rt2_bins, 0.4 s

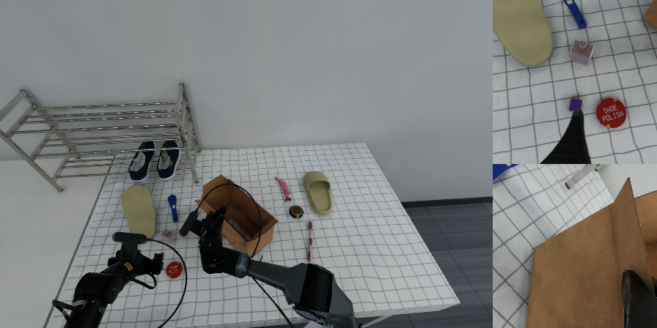R 351 85 205, 85 9 -52, 48 -53 70, 3. L 214 268 210, 60 -7 -79, -13 -99 -1, 78. Camera -73 -9 926, 67 -3 -74, -4 -100 1

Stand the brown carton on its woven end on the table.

0 127 129 127 128 129 130 255 128 128 128 128 128 128 56
